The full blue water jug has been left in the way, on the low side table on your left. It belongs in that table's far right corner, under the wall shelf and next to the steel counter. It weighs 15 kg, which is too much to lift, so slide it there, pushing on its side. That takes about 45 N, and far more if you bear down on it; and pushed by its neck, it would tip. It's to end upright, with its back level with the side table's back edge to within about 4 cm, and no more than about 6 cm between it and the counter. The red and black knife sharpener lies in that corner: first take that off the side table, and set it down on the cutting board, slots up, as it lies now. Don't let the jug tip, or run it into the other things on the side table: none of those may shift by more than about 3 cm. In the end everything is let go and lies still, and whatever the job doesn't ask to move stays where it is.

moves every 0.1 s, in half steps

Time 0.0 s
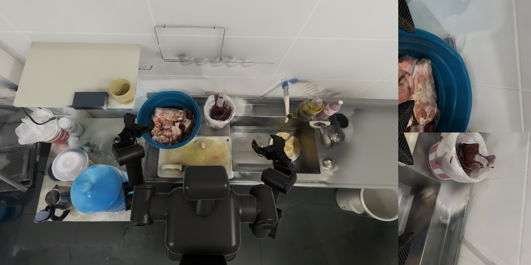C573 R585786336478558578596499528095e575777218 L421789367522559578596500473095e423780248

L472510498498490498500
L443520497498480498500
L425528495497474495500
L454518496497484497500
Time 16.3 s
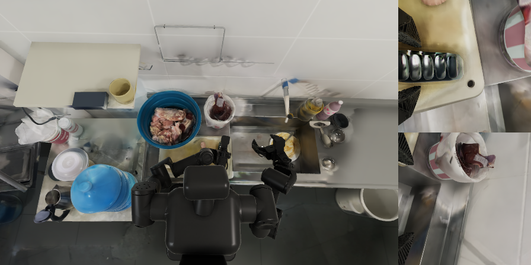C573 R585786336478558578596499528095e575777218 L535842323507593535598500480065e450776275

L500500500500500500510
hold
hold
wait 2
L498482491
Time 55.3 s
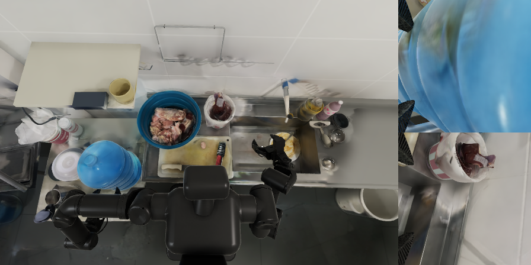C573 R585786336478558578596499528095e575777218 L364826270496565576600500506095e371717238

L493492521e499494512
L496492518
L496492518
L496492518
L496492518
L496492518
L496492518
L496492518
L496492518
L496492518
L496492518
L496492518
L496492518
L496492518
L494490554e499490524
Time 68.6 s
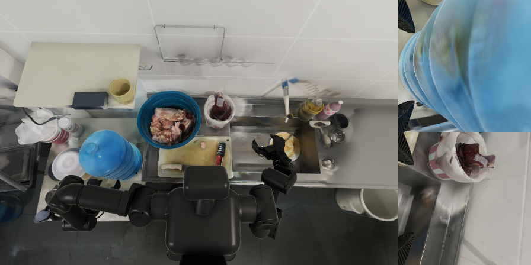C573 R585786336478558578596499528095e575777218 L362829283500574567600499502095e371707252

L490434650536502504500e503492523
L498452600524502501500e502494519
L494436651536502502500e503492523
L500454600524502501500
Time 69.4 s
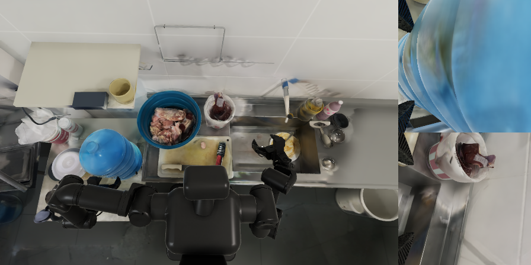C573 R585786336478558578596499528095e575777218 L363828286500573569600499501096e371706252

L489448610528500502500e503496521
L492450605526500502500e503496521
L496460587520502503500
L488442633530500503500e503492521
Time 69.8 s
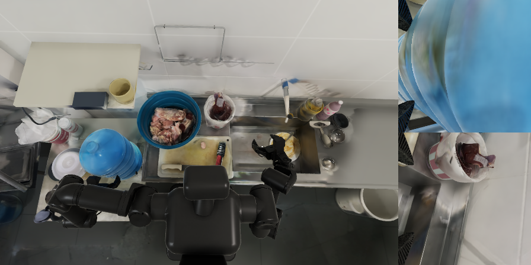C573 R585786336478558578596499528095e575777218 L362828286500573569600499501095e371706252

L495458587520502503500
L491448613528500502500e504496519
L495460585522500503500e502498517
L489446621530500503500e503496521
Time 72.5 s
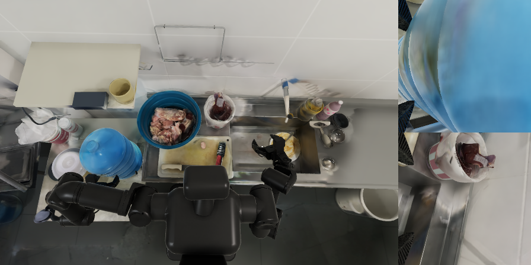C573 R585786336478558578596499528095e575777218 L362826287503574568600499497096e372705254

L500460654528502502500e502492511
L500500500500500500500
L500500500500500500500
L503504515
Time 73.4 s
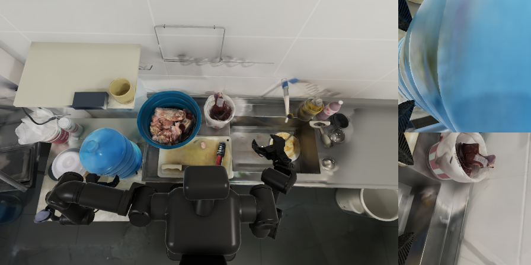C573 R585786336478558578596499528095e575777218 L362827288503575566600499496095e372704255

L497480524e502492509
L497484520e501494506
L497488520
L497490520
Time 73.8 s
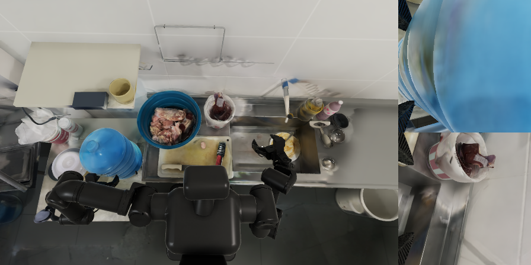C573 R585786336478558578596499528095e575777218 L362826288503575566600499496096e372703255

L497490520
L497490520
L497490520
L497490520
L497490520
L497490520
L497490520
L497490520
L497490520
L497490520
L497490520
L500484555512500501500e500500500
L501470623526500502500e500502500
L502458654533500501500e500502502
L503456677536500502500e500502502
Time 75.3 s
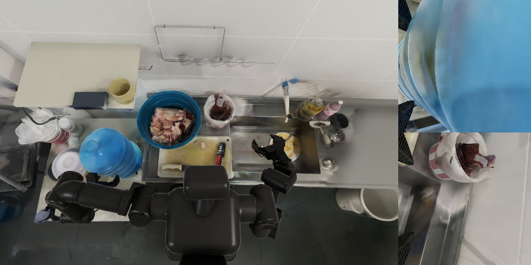C573 R585786336478558578596499528095e575777218 L362828288503576565600499496096e372703255

L499442668538500503500
L498448670536500502500
L499442728549500501500
L503452646533502501500
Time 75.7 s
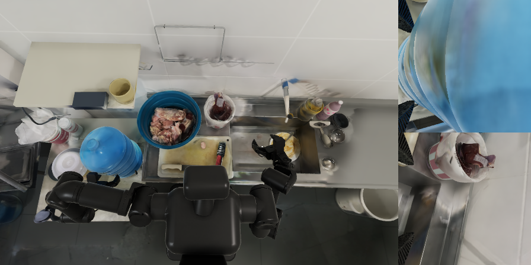C573 R585786336478558578596499528095e575777218 L362829289503576565600499496096e372703255

L499440658539500501500
L498438651537500500500
L500448627531500501500
L500428707549500501500
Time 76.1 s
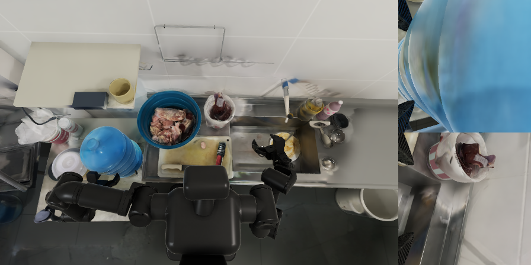C573 R585786336478558578596499528095e575777218 L361829289503576565600499496095e372704254

L502448628531502501500
L500436662539500501500e502500509
L501440640534500502500e502498511
L504430679543500502500e502500511
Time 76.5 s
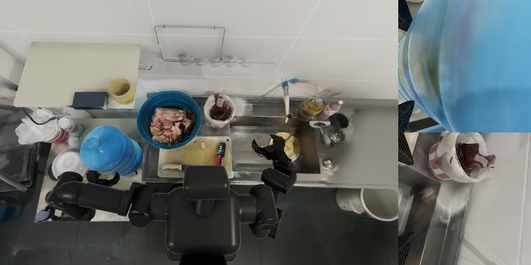C573 R585786336478558578596499528095e575777218 L361829290503576565600500496095e372704255

L504448618529502500500
L504436661539500501500e502498509
L503450612529500500500
L505436651537500500500e502498511
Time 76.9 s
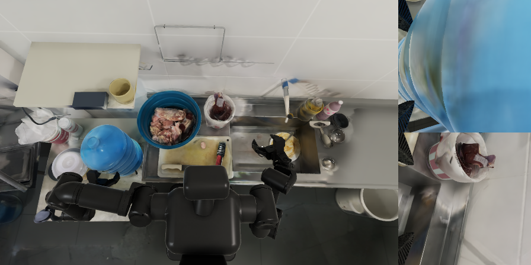C573 R585786336478558578596499528095e575777218 L361829290503576566600500496095e372704254

L501442630533500501500e502498511
L505434665541500501500e501498513
L504450608527500500500
L500440635533500501500e502496511
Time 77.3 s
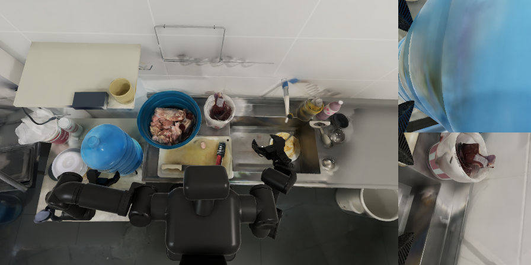C573 R585786336478558578596499528095e575777218 L361828292503575567600500496095e372704254

L502452601525500499500
L504438645535500500500e502496511
L506452600524502501500
L503440632533500501500e501498513
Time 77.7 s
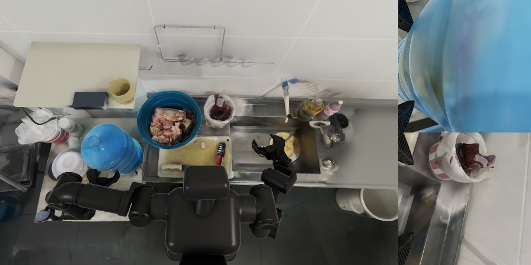C573 R585786336478558578596499528095e575777218 L361828293502574567600500496095e372704254

L505454595525500499500
L504442626533500499500e503498513
L504446610529500500500e503498515
L507438641535500500500e503498515
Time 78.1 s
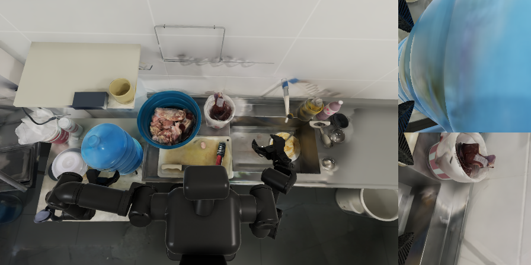C573 R585786336478558578596499528095e575777218 L361828294502573568600500497096e372704254

L508456592523502499500
L504444624531500501500e502498511
L505458587522500501500
L504446616529500500500e503498513
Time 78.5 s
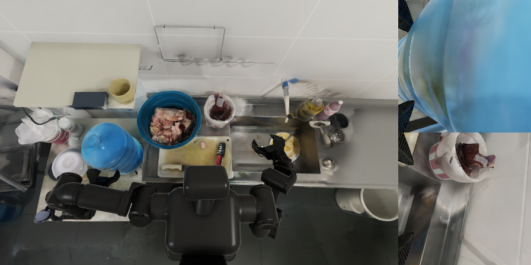C573 R585786336478558578596499528095e575777218 L361827296503572569600500496096e372704254

L501458586520500501500e503498513
L505462585520502501500
L503446632531500501500e503496515
L501462584518500500500
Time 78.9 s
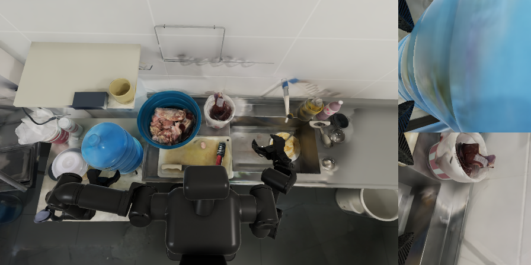C573 R585786336478558578596499528095e575777218 L362827296503572569600500496096e372704254

L496452600524500501500e503496515
L500460580520500501500e503498515
L497448610526500502500e502498517
L503462579518502500500
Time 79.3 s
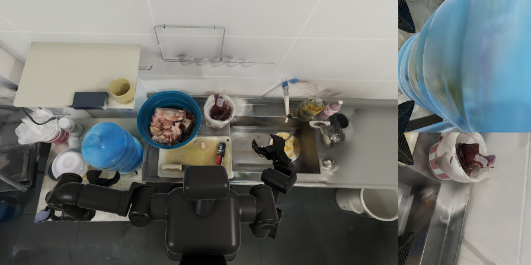C573 R585786336478558578596499528095e575777218 L362827295503572569600499496095e372704254

L498448616528500502500e503496515
L499460578518500502500e503498515
L500448615528500502500e502498517
L507472561512500501500e502494511
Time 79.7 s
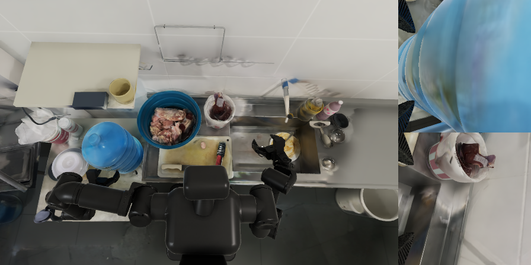C573 R585786336478558578596499528095e575777218 L361827296502572569600500497095e372703254

L510474556508496500500e503484515
L514490511498496500500e503482513
L504490509e503490507
L505488513e502486509
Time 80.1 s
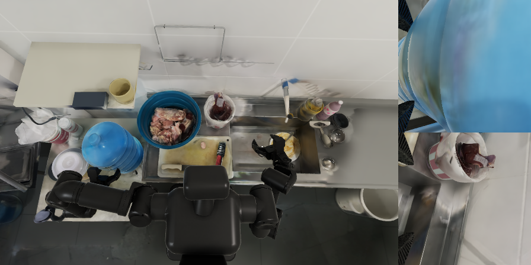C573 R585786336478558578596499528095e575777218 L363826298501573569600500498096e372702256

L503490513
L502492511
L501494513
L499494512
L499494512
L501492513
L499492512
L499494512
L499494512
L499494512
L499494512
L499494512
L501488549508500500500e500498502
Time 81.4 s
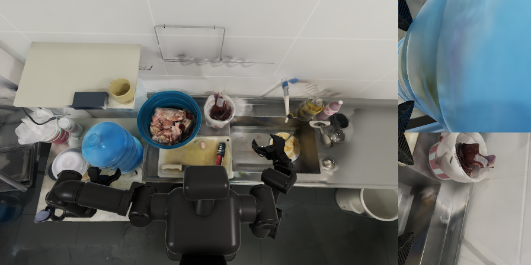C573 R585786336478558578596499528095e575777218 L363826298501573568600500499096e372701256

L501472619520502501500e502500502
L502456654529502500500e501500504
L499448666533502501500e501500504
L502440644533502501500
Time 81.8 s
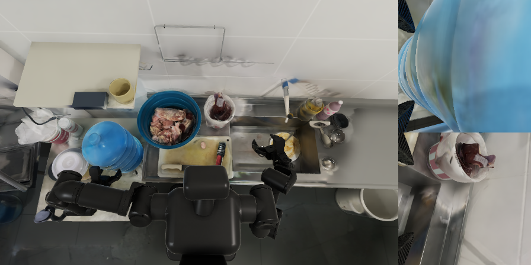C573 R585786336478558578596499528095e575777218 L363830297501576565600499499096e372702256

L499428674538502503500
L500428662536502502500
L501436638533502501500
L501418693545502502500
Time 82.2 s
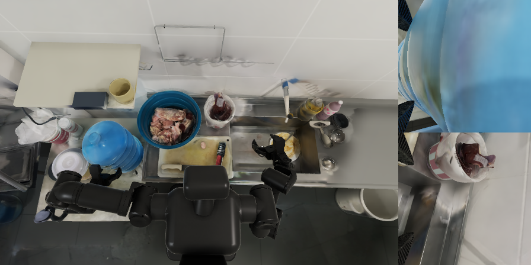C573 R585786336478558578596499528095e575777218 L363831297501577564600499499095e372702256

L502434636533502501500
L503416685545502502500e502496509
L501434630533500501500
L504416673543502502500e502496511
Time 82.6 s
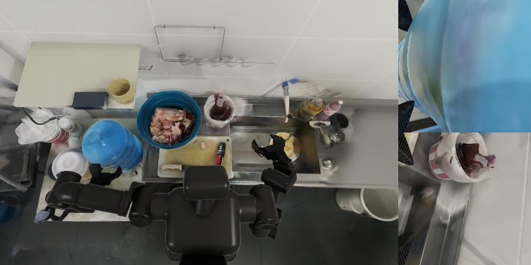C573 R585786336478558578596499528095e575777218 L363830299501576565600500499095e372702255

L503434624531502501500
L504418669541502501500e502496511
L503436620531502501500
L504422653538502503500e503498513
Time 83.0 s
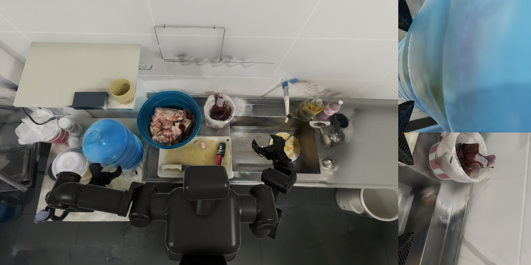C573 R585786336478558578596499528095e575777218 L363830300501576566600500499096e372702255

L503438613529502500500e503498513
L503422657539502501500e503498515
L503440612528502502500
L504418663541502501500e503496515
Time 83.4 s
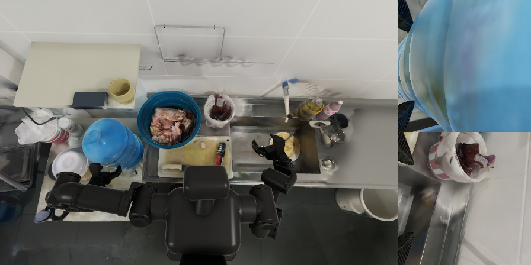C573 R585786336478558578596499528095e575777218 L362830301501575566600500498095e372702255

L504440610529502500500e503496515
L507422649537500500500e503496515
L507442606527502500500
L507420658539500501500e503494515
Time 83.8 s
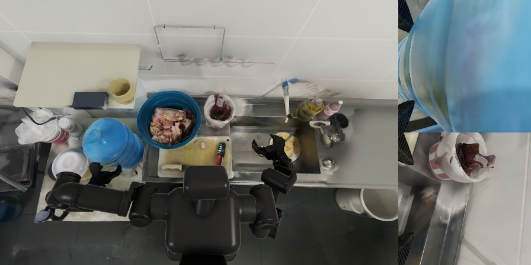C573 R585786336478558578596499528095e575777218 L362829302501575567600500498095e372702255

L503442605526500502500e503496515
L504424643535500500500e504494517
L508442600525502499500
L505420649537500500500e503492515
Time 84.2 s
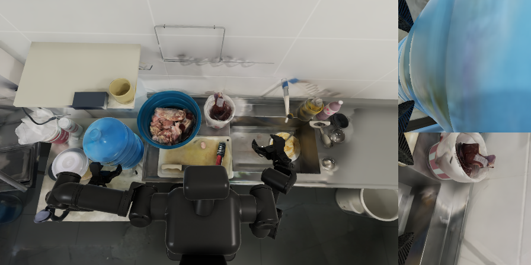C573 R585786336478558578596499528095e575777218 L363829303501574567600500498095e372702255

L502444599524500501500
L500426633533500501500e504494517
L502434615529500500500e504494517
L503422646537500500500e504494519
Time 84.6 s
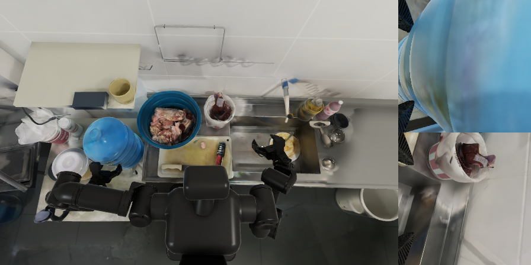C573 R585786336478558578596499528095e575777218 L363829304502573568600500498095e372702255

L503446595524502501500
L496436616531500501500e502496511
L498448590522500501500
L499434621531500501500e503496513
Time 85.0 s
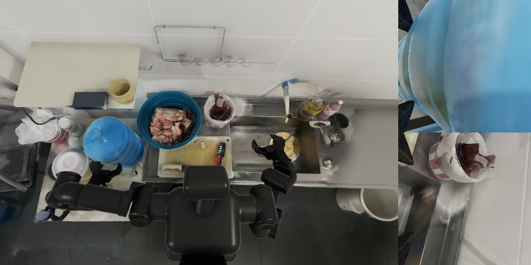C573 R585786336478558578596499528095e575777218 L363828305502573568600500498096e372702255

L500448590524500501500
L497438612529498500500e503498513
L499450586522500501500e503498515
L499434623531498501500e503498515
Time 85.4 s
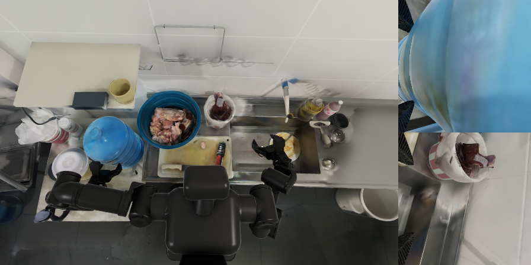C573 R585786336478558578596499528095e575777218 L363828304502573568600500498095e372702255

L501452586522500501500
L498434627533498501500e503496513
L499452586522500501500e503496515
L497438612529498500500e502496517
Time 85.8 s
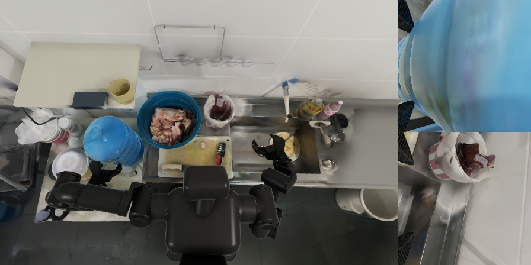C573 R585786336478558578596499528095e575777218 L363828305501573569600500498095e372702255

L502452582520500501500
L500438615529500500500e503496513
L503462566515498499500e503490505
L509460568510494500500e505478513
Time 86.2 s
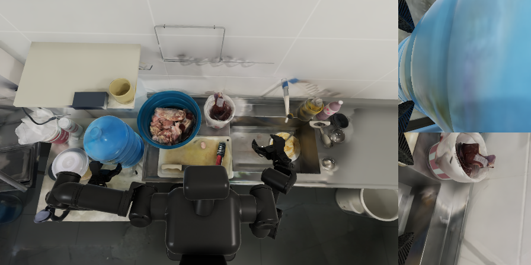C573 R585786336478558578596499528095e575777218 L363828305501573568600500499095e372701255

L500500500500500500500
L500500500500500500500
L502504490
L501508480
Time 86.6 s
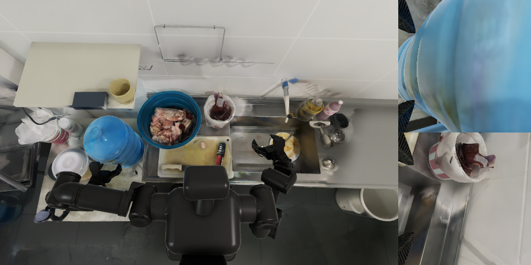C573 R585786336478558578596499528095e575777218 L363828305501573569600500498095e372701255

L501506488
L503496503500498500500e501494504
L510482527502494500500e503482513
L514476536502494498500e505476515
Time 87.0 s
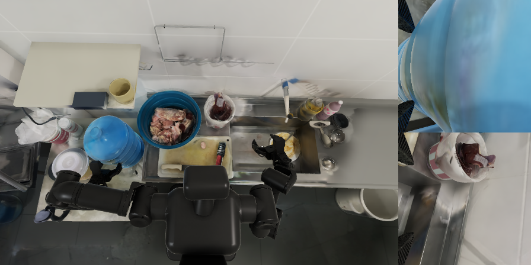C573 R585786336478558578596499528095e575777218 L363827306499573568600500501095e372700256

L511484525e504486509
L502488519
L498490516
L498490518
L498490518
L498490516
L498490516
L498490518
L498490518
L498490516
L498490516
L498490518
L498490518
L498490516
L498484553510500500500e500502500
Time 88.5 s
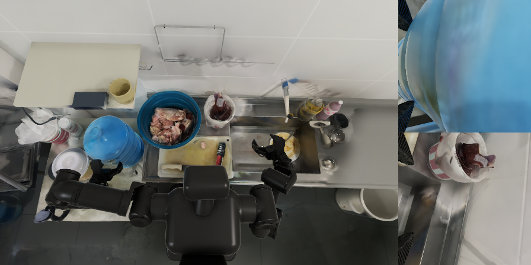C573 R585786336478558578596499528095e575777218 L365826307500574568600499501096e373699257

L497468620522500501500e497510495
L496452663530500503500e497514493
L495446667532500503500e497512495
L492444669534500502500e497512495
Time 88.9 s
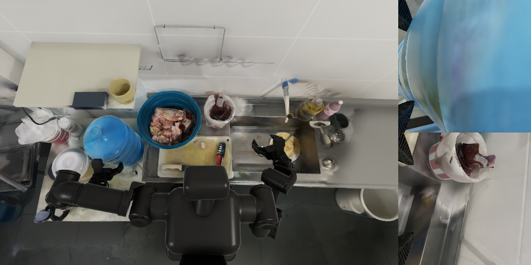C573 R585786336478558578596499528095e575777218 L365828304500576565600500500096e372699256

L498442645531498501500
L495434710543498502500e497516495
L500438646533500501500
L493424665538498503500
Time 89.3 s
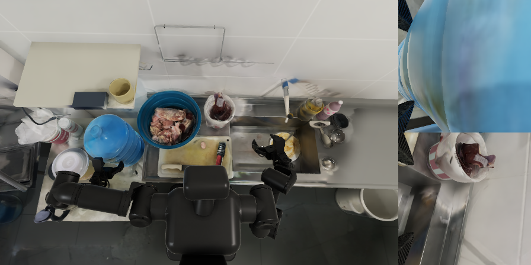C573 R585786336478558578596499528095e575777218 L365831306500577564600500501095e372700256

L494424652536498502500
L494412696547498502500
L495432628533500501500
L495412685545498502500
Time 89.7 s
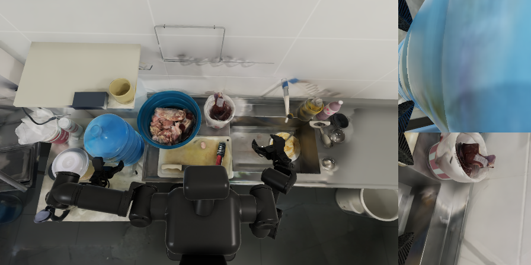C573 R585786336478558578596499528095e575777218 L364831306500577564600500501095e372700255

L496432624530500503500
L498408688545498502500
L498430625531500501500
L496412669541498501500
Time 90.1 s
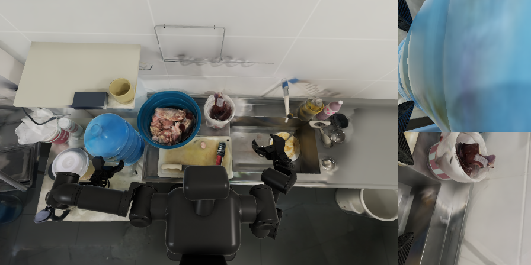C573 R585786336478558578596499528095e575777218 L365829311500574567600500500096e372700255

L496432618531498501500
L498438618528498502500
L495418682541498501500
L500438619527500500500
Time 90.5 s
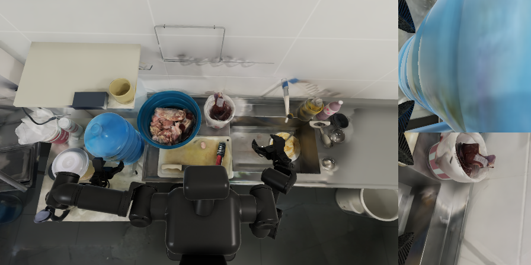C573 R585786336478558578596499528095e575777218 L365829310500575567600500500096e372700255

L494426642534498502500
L496438608526498502500
L492420654536498502500e502500511
L496436608529500500500
